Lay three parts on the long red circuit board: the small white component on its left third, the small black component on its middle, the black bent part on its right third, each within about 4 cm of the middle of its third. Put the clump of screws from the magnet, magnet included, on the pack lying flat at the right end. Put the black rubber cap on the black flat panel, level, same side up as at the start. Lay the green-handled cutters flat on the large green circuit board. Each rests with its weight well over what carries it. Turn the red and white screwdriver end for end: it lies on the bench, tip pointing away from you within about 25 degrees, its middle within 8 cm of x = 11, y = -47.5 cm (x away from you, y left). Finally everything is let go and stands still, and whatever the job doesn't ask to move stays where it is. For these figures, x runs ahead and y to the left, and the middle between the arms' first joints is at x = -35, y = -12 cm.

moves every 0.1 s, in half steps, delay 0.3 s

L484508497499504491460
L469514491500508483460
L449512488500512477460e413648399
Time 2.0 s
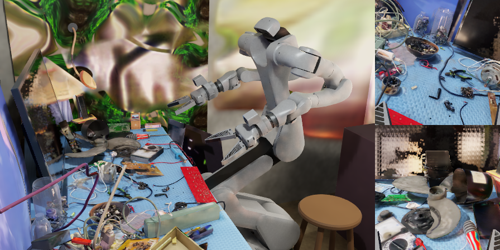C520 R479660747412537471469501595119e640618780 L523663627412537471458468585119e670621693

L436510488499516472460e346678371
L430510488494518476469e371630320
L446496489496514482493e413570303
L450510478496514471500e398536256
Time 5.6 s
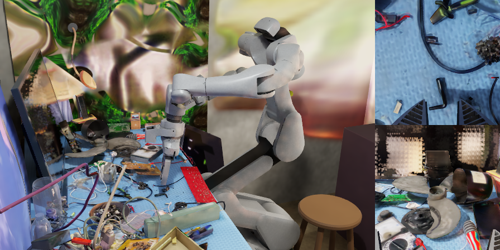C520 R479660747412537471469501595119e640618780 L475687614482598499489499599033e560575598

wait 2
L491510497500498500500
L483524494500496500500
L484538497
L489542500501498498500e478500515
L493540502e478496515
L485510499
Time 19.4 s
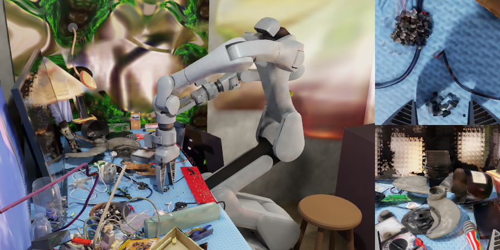C520 R479660747412537471469501595119e640618780 L479699625499600502557499582058e539559622

L501504498
L503504499
L503504499
L503504499
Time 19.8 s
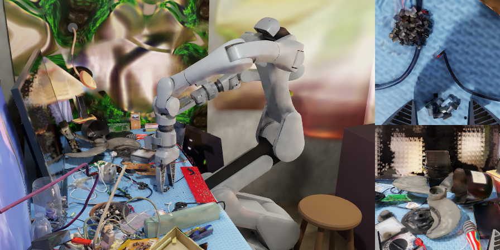C520 R479660747412537471469501595119e640618780 L479700624499600501557499582058e539560622

hold
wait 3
L500500500500500500460
L500500500500500500460
L500500500500500500462
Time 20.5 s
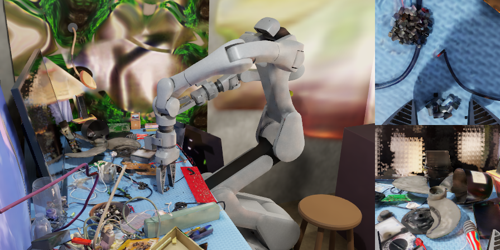C520 R479660747412537471469501595119e640618780 L479701624499600501557499582058e539560622

L500500500500500500464
L500500500500500500464
L500500500500500500464
L500482500
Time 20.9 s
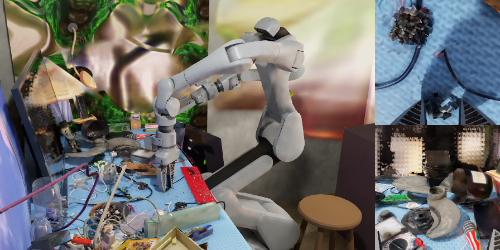C520 R479660747412537471469501595119e640618780 L479701624499600501557499582037e539560622

L500466500
L501448498
L501442498
L500460500
L500484500
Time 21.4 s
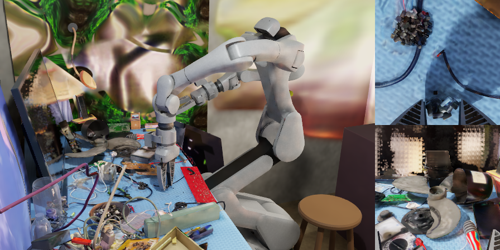C520 R479660747412537471469501595119e640618780 L479697624499600501557499582037e539558622

L501494503
L501496503
L501496503
L501496503
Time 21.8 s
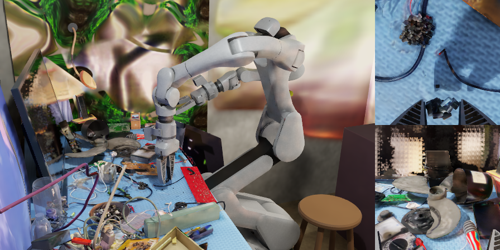C520 R479660747412537471469501595119e640618780 L479692624499600501557500582037e541554622

L501496503
hold
hold
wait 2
L517500506500496500490
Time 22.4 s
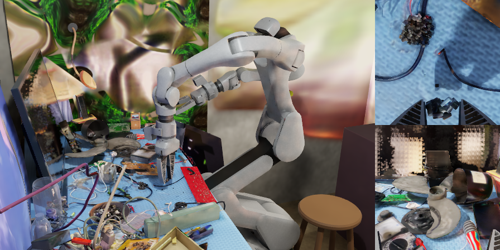C520 R479660747412537471469501595119e640618780 L479691624499600501557499582037e542554621

L534500512499494502490
L550500514498494506490
L560498515498492506490
L564498516500490506490
L562496518500490506490
L559496519500492506490
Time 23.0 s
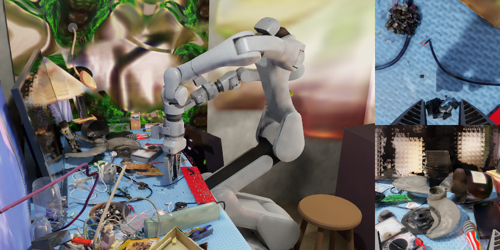C520 R479660747412537471469501595119e640618780 L487691628497600500554501584037e547552615

L555498518500492506490
L530498511500494506490
L524504509501496504490
L530508511501494504490
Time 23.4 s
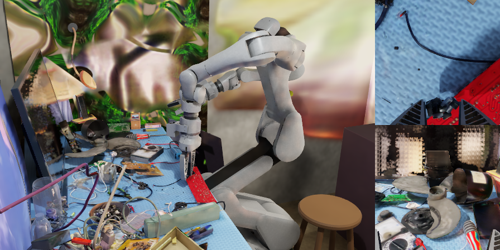C520 R479660747412537471469501595119e640618780 L500691632493600499548504588037e556550607

L523506508
L513510507
L513518505499498502490
L511516504
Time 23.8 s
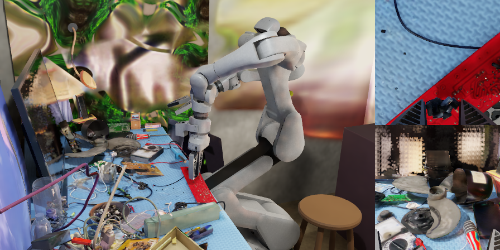C520 R479660747412537471469501595119e640618780 L507692634491600499545505589037e562550603

L508518503
L504520501
L504520499
L503516499e503516492
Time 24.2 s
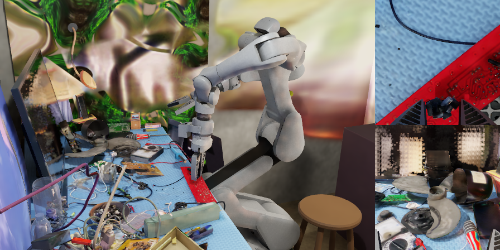C520 R479660747412537471469501595119e640618780 L509694635490599499544505590037e563551602

L501516498499498502490
L505518498
L503516499
L503514499
